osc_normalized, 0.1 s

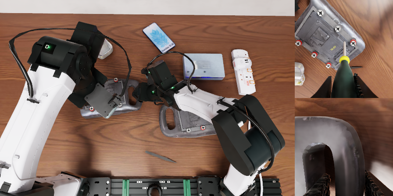R 342 55 42, 22 59 -78, 14 -81 -57, 33. L 268 188 237, 8 8 -99, -79 61 -1, 20. Camera 64 34 792, 33 -1 -94, 0 -100 1

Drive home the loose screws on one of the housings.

[0.000, 0.000, 0.000, 0.000, 0.000, 0.000, 1.00, -0.010, 0.019, 0.000, 0.002, -0.014, 0.025, 1.00]
